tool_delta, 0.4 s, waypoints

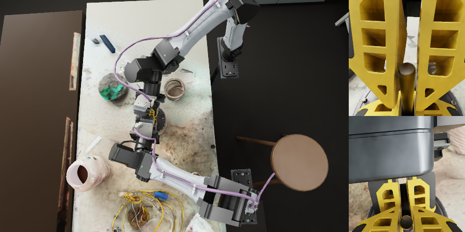R -95 692 142, -18 59 -79, -97 1 22, 8. L -94 725 142, 11 34 93, 99 -1 -12, 7. Camera 854, 0 98 20, 100 0 0

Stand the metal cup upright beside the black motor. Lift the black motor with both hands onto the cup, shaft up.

R541479413501500500492 L596525514498501500493
